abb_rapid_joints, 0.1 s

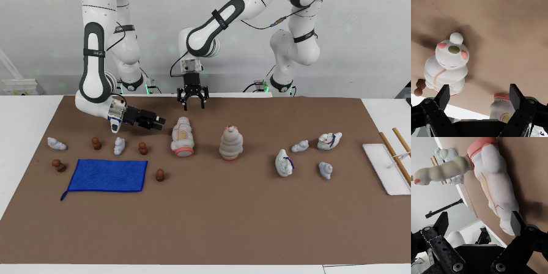R joints -56 -9 55 -152 87 104 -37, 402 -198 105, 9 93 -35, -36 -30 -88, 88. L joints -52 8 -27 -127 59 125 43, 294 -68 87, 65 8 -76, -35 91 -20, 84. Camera 1036 -40 875, -59 2 -80, 1 100 2
T_ROB_R: MoveAbsJ [-56.1,-8.8,54.8,-152.3,87.4,104.4,-37.4], vmax, fine, tool0;
T_ROB_R: g_MoveTo 87.6;
T_ROB_L: MoveAbsJ [-52.4,7.6,-26.9,-126.9,58.6,124.7,42.8], vmax, fine, tool0;
T_ROB_L: g_MoveTo 83.6;

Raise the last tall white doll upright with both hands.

T_ROB_R: MoveAbsJ [-55.9,-9.5,54.6,-152.4,87.4,104.2,-37.2], vmax, fine, tool0;
T_ROB_R: g_MoveTo 87.8;
T_ROB_L: MoveAbsJ [-55.1,15.1,-27.5,-119.7,62.7,119.3,48.1], vmax, fine, tool0;
T_ROB_L: g_MoveTo 83.2;
